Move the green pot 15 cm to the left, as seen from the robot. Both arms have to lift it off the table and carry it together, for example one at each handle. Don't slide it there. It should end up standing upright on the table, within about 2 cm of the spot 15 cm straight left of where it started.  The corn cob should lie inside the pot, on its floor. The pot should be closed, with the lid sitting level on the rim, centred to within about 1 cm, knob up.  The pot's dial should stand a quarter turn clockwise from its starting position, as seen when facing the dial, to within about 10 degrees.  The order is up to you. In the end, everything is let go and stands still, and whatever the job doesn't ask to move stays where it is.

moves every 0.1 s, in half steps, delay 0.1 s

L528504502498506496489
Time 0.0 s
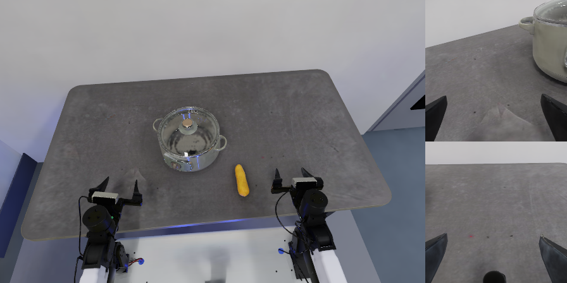C558 R566685337494527596600505505088 L419684329501523597598519495088

L556506506494510494489
L592510508493516487473
L609508511491516483478
L621500514493518480468
L625492518496518476478
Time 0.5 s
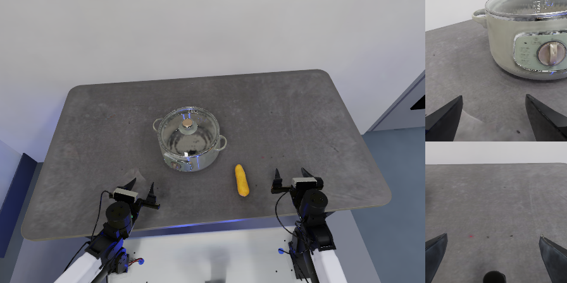C558 R566685337494527596600505505088 L442692330519534592596513475048

L607478521502514474477
L585478518502510476487
L545478513503504484494
L519482509503500492500
L506486506
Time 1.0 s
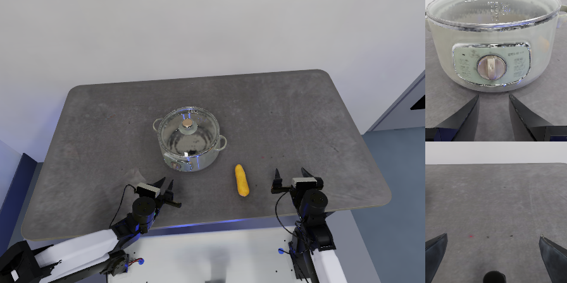C558 R566685337494527596600505505088 L458691332531533589594501467026

L502488506
L502490504
L504490504
L502492504
L502492504
